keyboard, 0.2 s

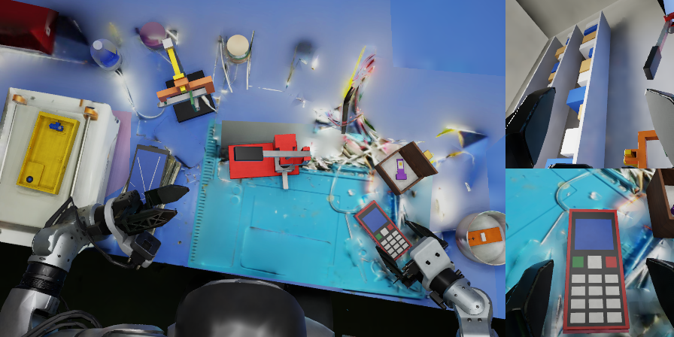R 272 830 -16, -50 59 63, 78 -1 62, 68. L -114 680 43, 94 -25 22, 10 85 52, 70. Camera 873, 1 99 14, 100 -1 0

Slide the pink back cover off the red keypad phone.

R> f5 s1
